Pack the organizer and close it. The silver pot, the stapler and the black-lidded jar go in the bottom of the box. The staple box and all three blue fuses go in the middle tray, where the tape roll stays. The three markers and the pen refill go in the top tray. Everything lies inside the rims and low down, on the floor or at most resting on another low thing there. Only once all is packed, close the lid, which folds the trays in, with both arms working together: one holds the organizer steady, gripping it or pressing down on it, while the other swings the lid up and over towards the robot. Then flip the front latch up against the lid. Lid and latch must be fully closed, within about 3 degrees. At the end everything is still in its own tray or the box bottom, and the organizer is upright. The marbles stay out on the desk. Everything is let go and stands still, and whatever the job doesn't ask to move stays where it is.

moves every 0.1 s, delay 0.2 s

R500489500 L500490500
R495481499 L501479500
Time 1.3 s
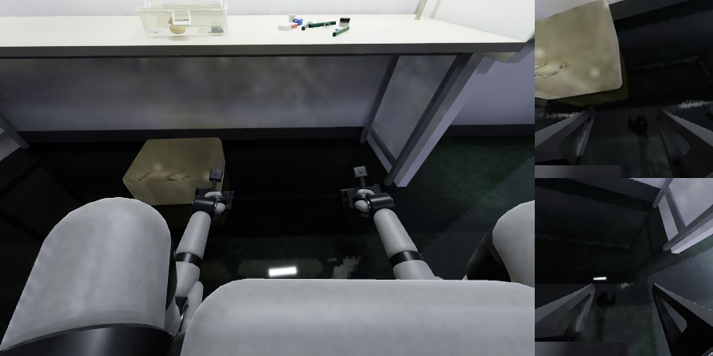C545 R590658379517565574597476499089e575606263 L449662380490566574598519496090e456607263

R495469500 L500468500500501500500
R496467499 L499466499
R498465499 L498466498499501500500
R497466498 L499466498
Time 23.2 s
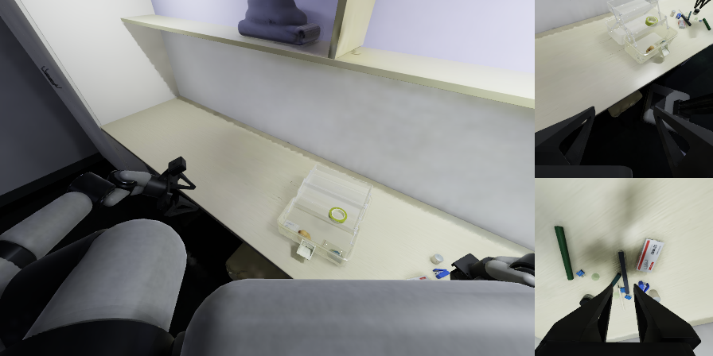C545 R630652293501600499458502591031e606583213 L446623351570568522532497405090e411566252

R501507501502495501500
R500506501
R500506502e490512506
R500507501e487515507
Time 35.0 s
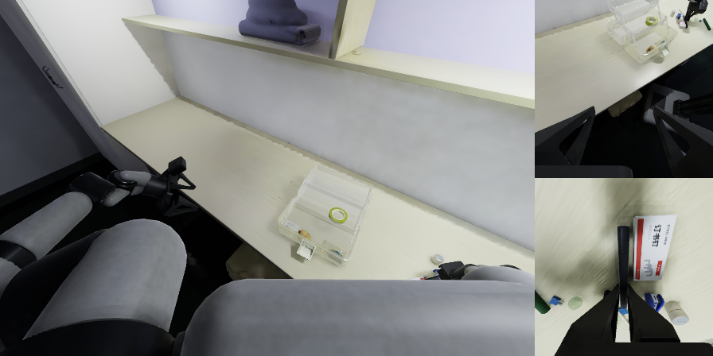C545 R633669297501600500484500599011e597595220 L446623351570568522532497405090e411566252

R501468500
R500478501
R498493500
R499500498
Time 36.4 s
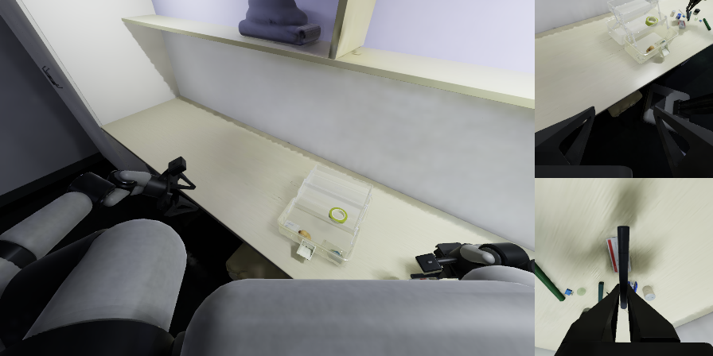C545 R625654306502600503497497600011e594597220 L446623351570568522532497405090e411566252

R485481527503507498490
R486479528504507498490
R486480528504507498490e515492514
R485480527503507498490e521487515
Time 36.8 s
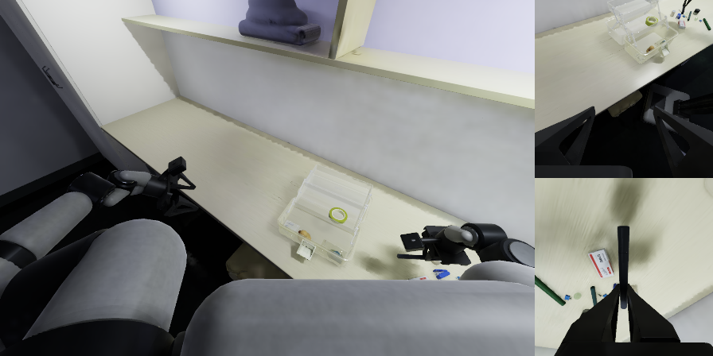C545 R618648316504600506507494600011e596597223 L446623351570568522532497405090e411566252

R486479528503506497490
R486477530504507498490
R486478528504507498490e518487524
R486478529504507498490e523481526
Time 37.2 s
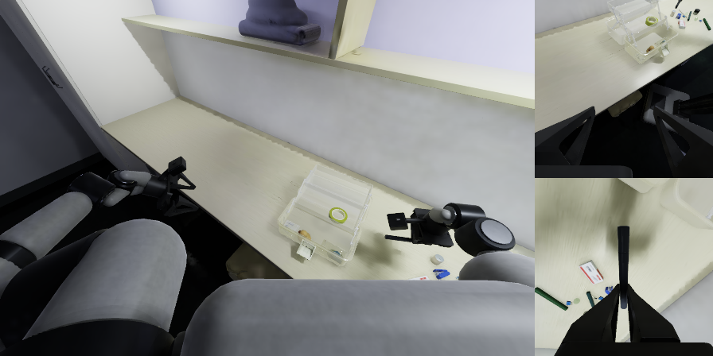C545 R611641327506599509519490598011e602594231 L446623351570568522532497405090e411566252

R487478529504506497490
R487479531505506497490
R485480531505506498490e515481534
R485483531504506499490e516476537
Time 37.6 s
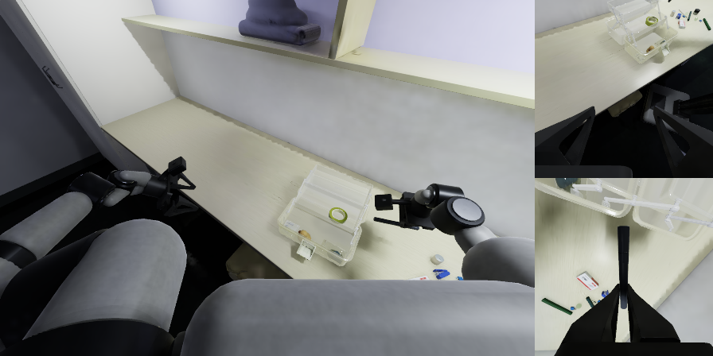C545 R604635336508599512528487595011e607590240 L446623351570568522532497405090e411566252

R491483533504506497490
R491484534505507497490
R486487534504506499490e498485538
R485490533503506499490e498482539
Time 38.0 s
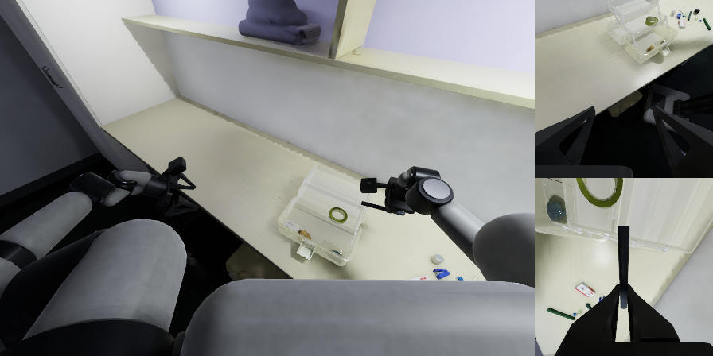C545 R596631347509598515536483592011e610585254 L446623351570568522532497405090e411566252

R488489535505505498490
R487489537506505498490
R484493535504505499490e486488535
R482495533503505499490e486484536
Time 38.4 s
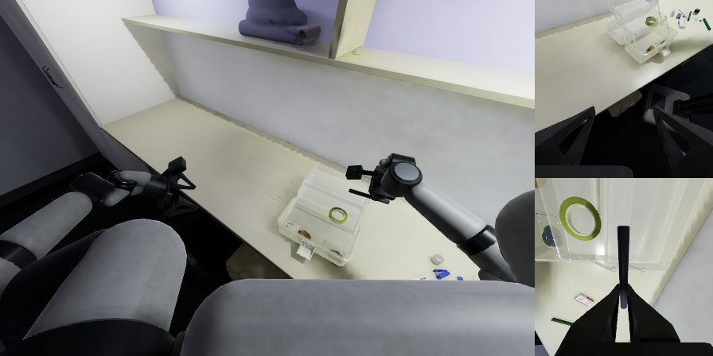C545 R589629358510598516543481588011e607581268 L446623351570568522532497405090e411566252

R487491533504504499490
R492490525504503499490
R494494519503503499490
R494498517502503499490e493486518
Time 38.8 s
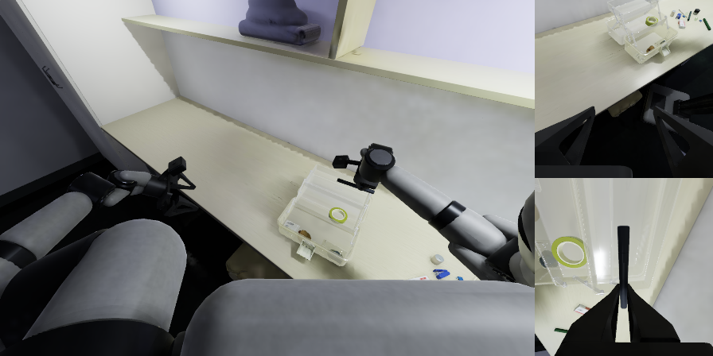C545 R581629369511598518548479585011e601578279 L446623351570568522532497405090e411566252

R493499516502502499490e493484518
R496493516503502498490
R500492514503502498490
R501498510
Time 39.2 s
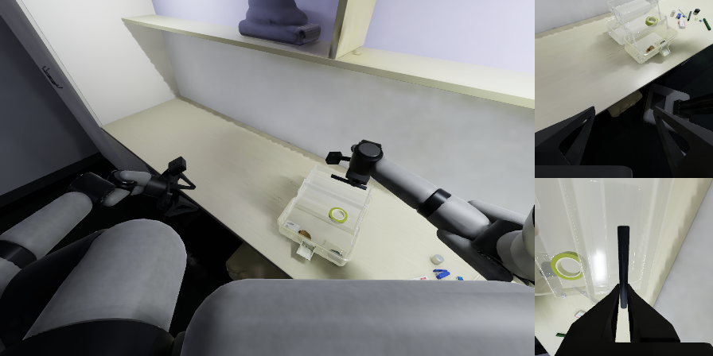C545 R578630374511598518550479584011e597575285 L446623351570568522532497405090e411566252

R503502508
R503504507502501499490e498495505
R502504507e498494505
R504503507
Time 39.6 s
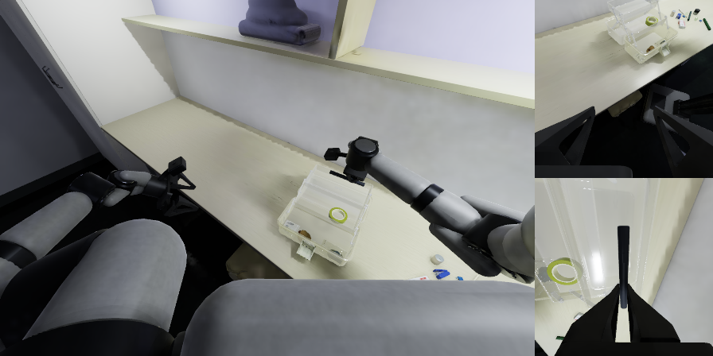C545 R577630377511597520551477583011e595575288 L446623351570568522532497405090e411566252

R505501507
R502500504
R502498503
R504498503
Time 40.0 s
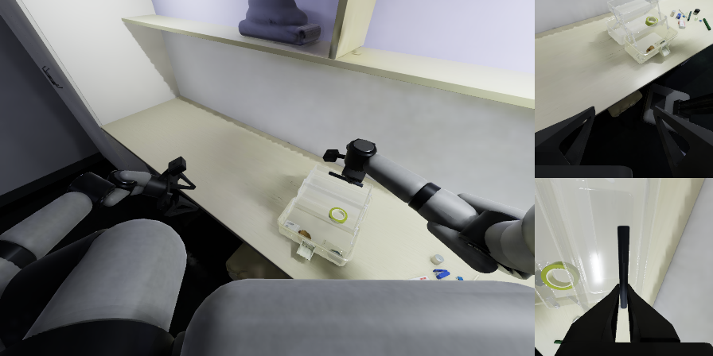C545 R576632378512597520551477583011e594574289 L446623351570568522532497405090e411566252

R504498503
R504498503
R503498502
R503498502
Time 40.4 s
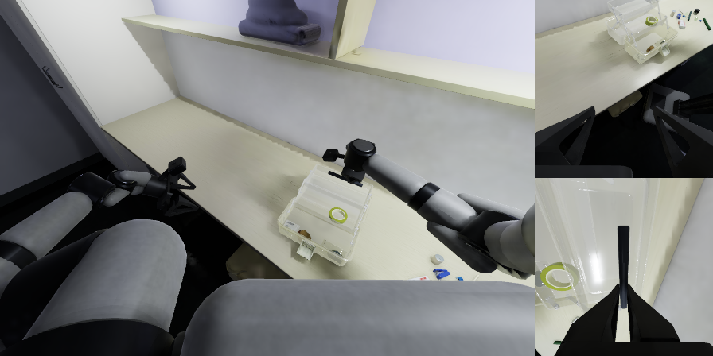C545 R576632378512597520551476583011e594574289 L446623351570568522532497405090e411566252

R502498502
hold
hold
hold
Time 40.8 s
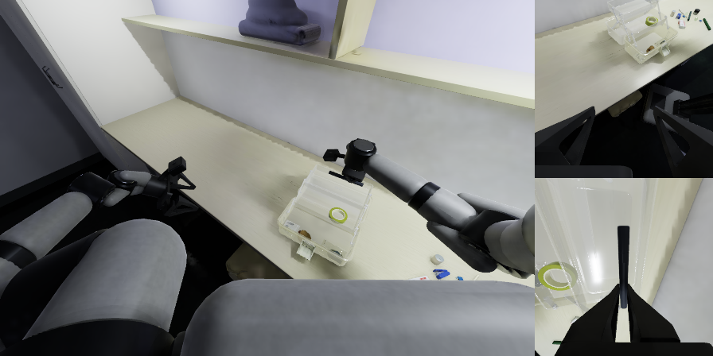C545 R577632379513597521551476582011e594574289 L446623351570568522532497405090e411566252

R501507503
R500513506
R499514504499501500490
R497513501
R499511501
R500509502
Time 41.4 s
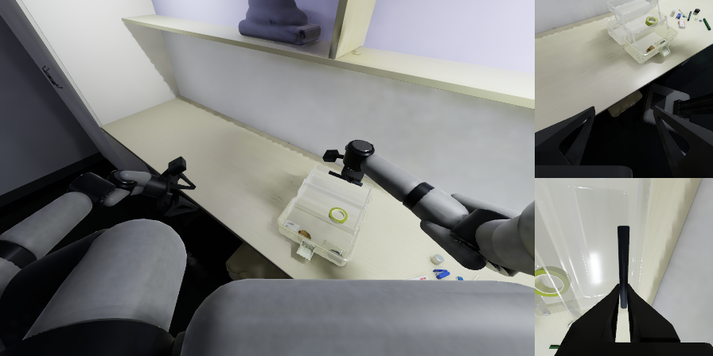C545 R578635381513597521552475582011e591575290 L446623351570568522532497405090e411566252

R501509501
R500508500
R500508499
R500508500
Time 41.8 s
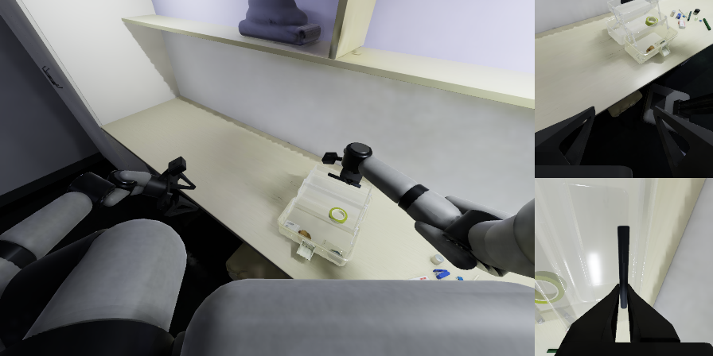C545 R578638382513597521552475582011e589577291 L446623351570568522532497405090e411566252

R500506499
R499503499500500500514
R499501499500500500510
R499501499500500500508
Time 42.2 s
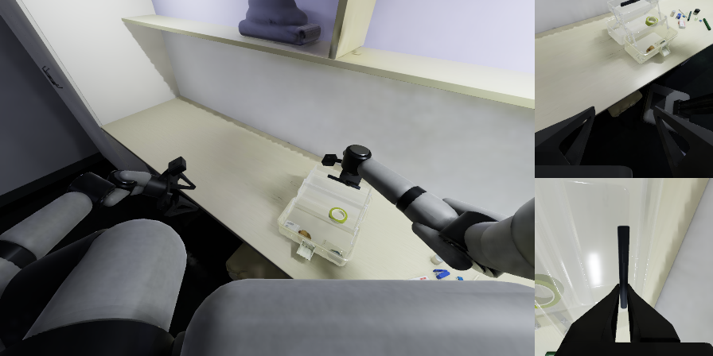C545 R578640382513597521552475582012e589578290 L446623351570568522532497405090e411566252

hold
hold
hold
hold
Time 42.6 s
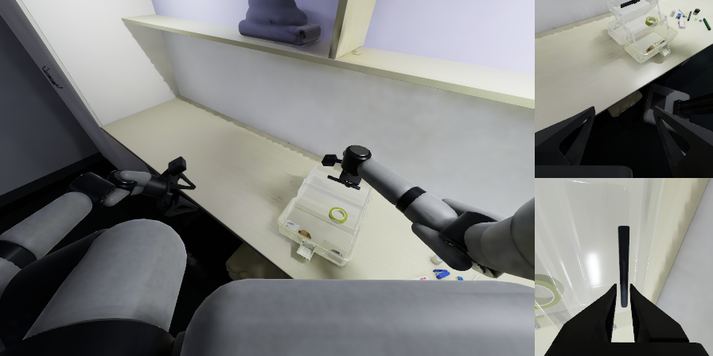C545 R578640382513597521552475582020e589578290 L446623351570568522532497405090e411566252

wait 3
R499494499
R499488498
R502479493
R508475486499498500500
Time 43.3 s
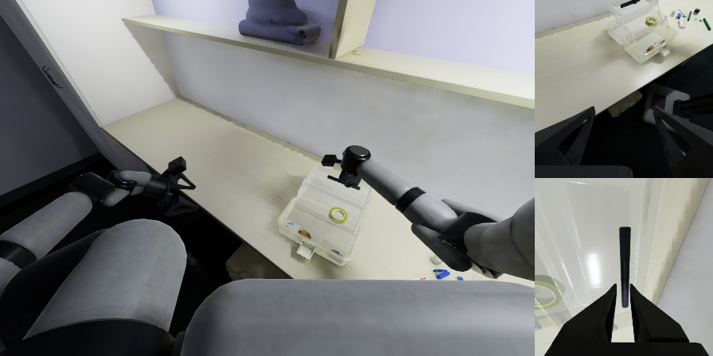C545 R578640382513597521552475582020e590578290 L446623351570568522532497405090e411566252

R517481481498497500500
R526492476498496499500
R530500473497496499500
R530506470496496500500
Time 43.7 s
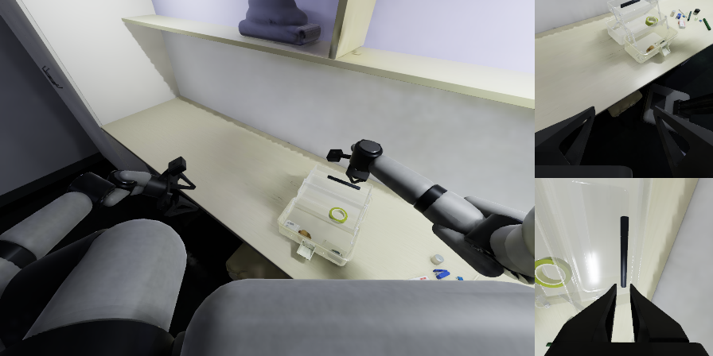C545 R581631378513597523549474583020e597574286 L446623351570568522532497405090e411566252

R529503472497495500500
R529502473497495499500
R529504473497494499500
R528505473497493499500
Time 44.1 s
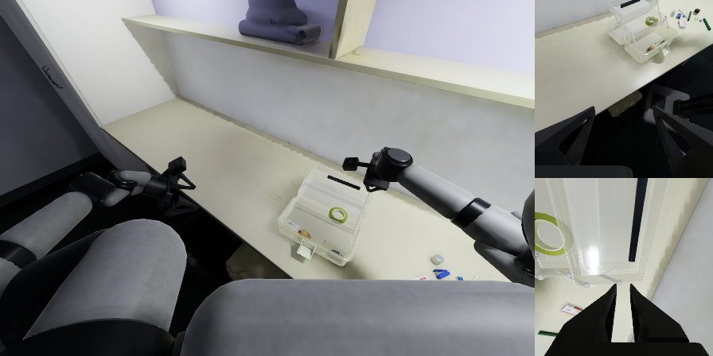C545 R592631367511597520544477587020e608572275 L446623351570568522532497405090e411566252

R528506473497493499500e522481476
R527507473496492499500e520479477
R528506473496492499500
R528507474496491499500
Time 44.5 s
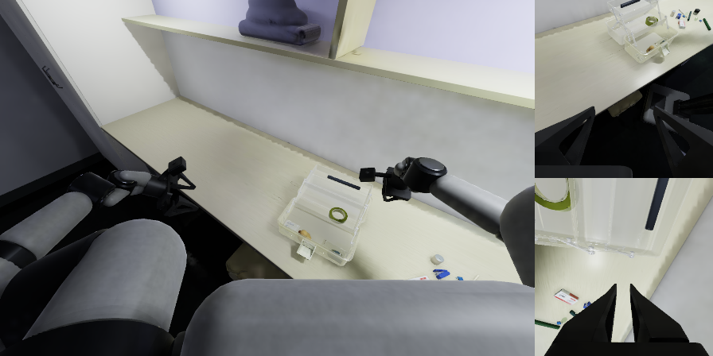C545 R603633358510598518535479592020e616567265 L446623351570568522532497405090e411566252

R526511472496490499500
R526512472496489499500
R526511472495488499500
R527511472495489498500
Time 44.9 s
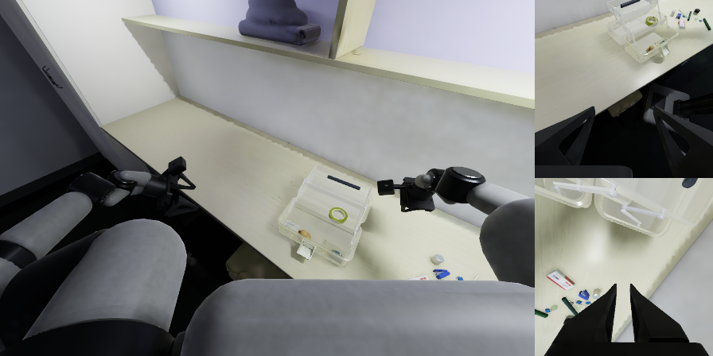C545 R614635349508598516522482596020e622558258 L446623351570568522532497405090e411566252

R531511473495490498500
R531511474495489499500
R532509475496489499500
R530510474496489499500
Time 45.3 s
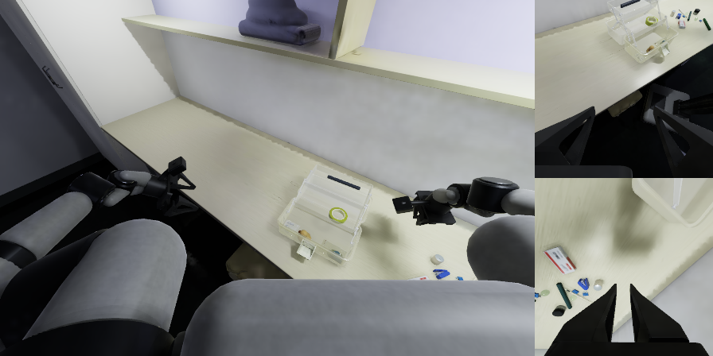C545 R622639340506599513504487599020e625545256 L446623351570568522532497405090e411566252

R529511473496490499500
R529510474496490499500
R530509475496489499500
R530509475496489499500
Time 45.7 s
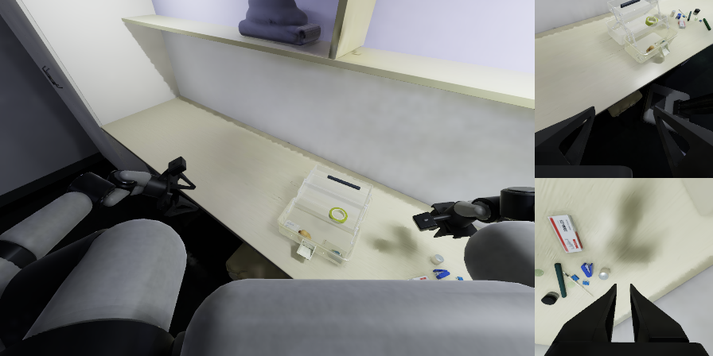C545 R633643331504599510488490599020e625537258 L446623351570568522532497405090e411566252

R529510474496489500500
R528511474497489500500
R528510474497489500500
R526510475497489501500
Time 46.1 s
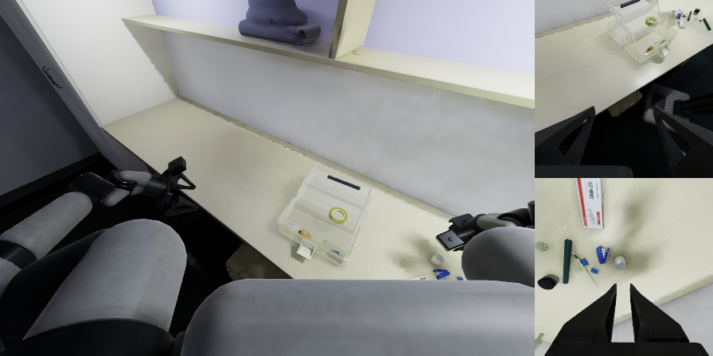C545 R644647321503600506471495596020e625537258 L446623351570568522532497405090e411566252

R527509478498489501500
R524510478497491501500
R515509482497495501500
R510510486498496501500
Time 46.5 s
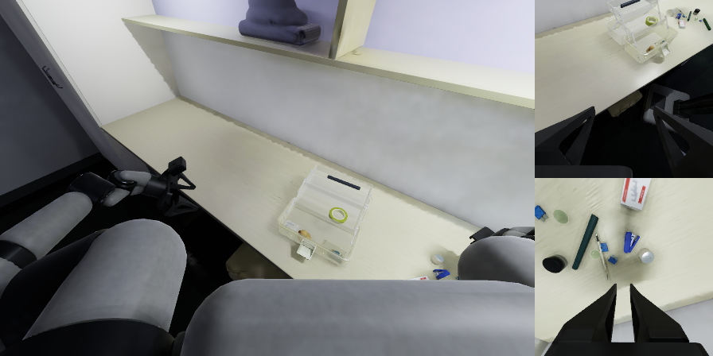C545 R655651312501600503455498589020e625543256 L446623351570568522532497405090e411566252

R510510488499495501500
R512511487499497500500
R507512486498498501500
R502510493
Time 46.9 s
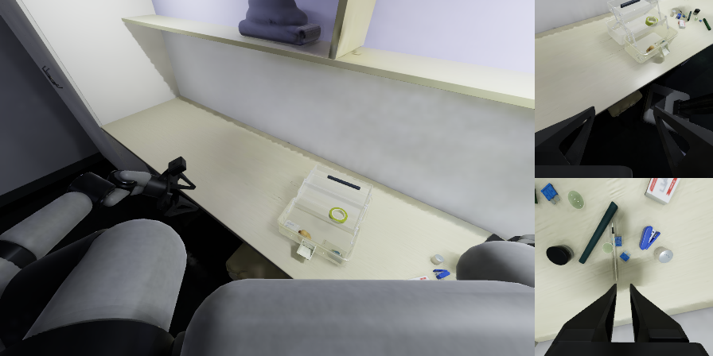C545 R661654307501600502448499585020e625554252 L446623351570568522532497405090e411566252

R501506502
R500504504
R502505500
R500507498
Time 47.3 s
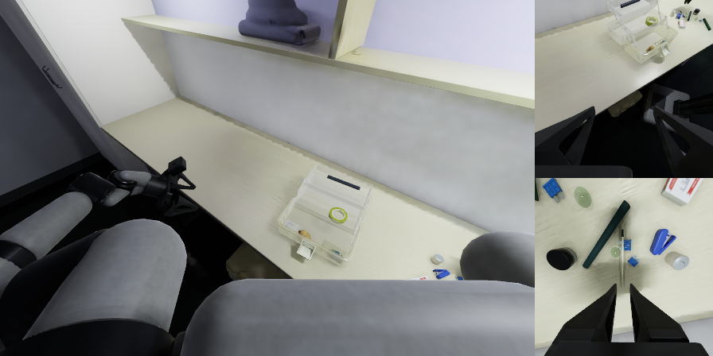C545 R661658306500600501447498585020e624561250 L446623351570568522532497405090e411566252

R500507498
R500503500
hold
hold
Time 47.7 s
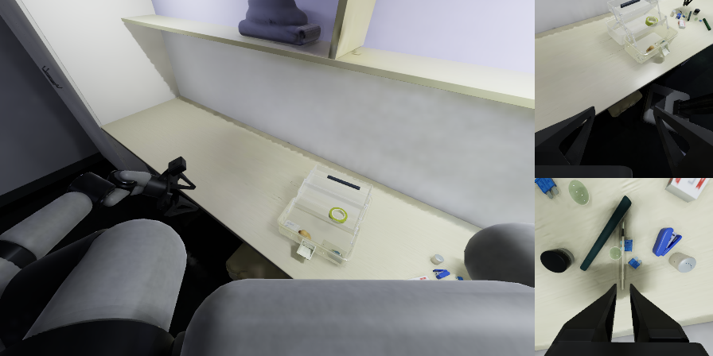C545 R661661305500600501447499585020e622564251 L446623351570568522532497405090e411566252

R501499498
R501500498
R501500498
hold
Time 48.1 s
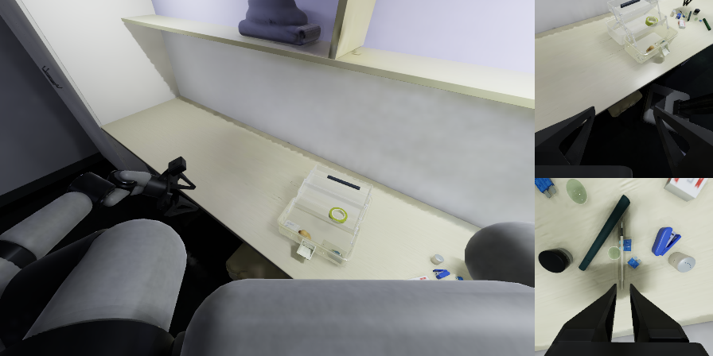C545 R661661306500600501447499585020e622564251 L446623351570568522532497405090e411566252

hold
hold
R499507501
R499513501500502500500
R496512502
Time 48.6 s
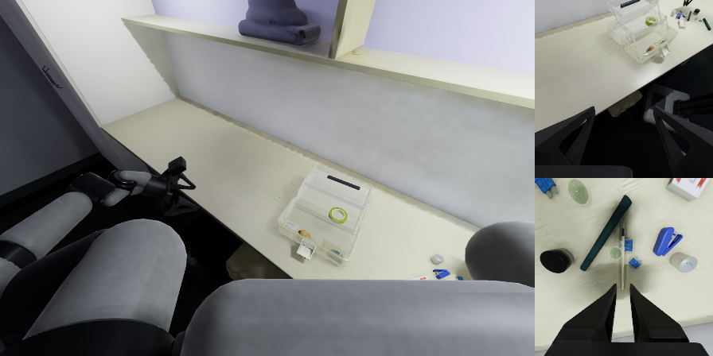C545 R662661305500600500447500585020e622565252 L446623351570568522532497405090e411566252

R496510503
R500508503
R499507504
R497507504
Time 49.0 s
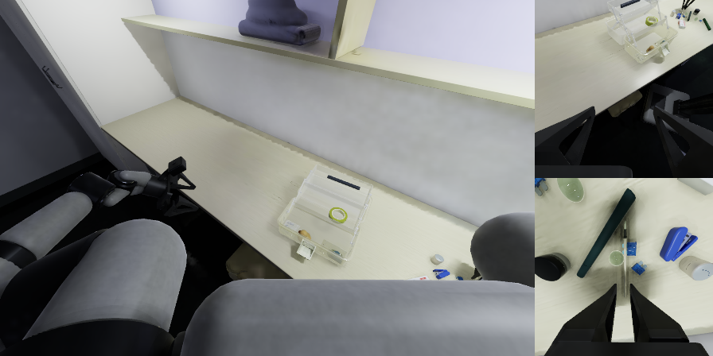C545 R662666304501600499449501586020e620568254 L446623351570568522532497405090e411566252

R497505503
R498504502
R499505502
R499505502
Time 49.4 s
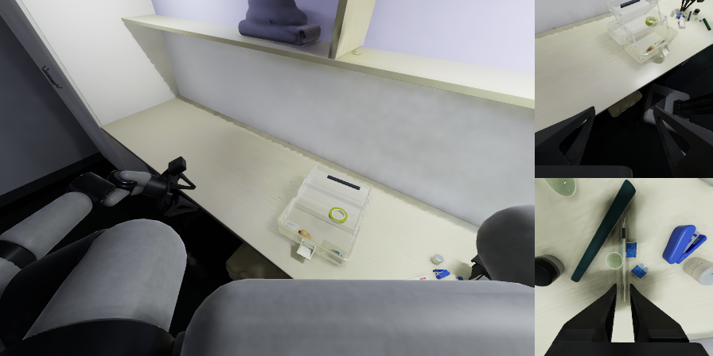C545 R662669305501600500449500586020e618571257 L446623351570568522532497405090e411566252

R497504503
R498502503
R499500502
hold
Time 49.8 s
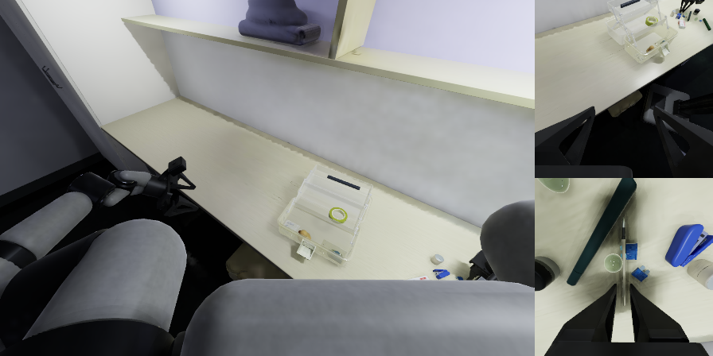C545 R662670305500600500449500586020e617572258 L446623351570568522532497405090e411566252

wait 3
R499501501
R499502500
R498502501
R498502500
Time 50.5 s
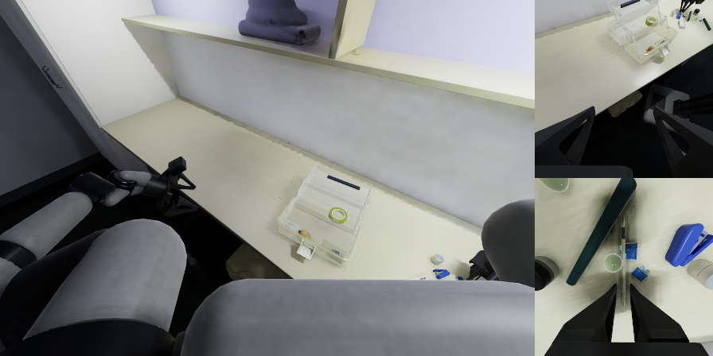C545 R662670305500600500449500586020e617572259 L446623351570568522532497405090e411566252

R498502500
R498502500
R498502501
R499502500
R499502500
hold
